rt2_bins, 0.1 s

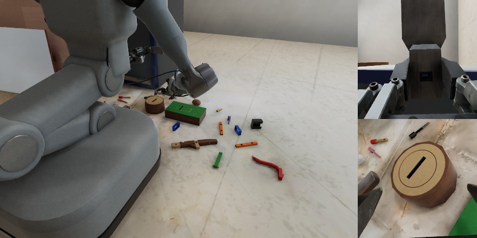R 382 -62 123, 38 67 -64, 58 -71 -41, 101. L 567 115 356, 89 -41 21, 21 -3 -98, 33. Camera -670 -640 755, 76 33 -56, 40 -92 0

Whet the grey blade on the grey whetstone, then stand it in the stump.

0 128 128 128 128 128 128 0 125 122 130 135 119 121 255
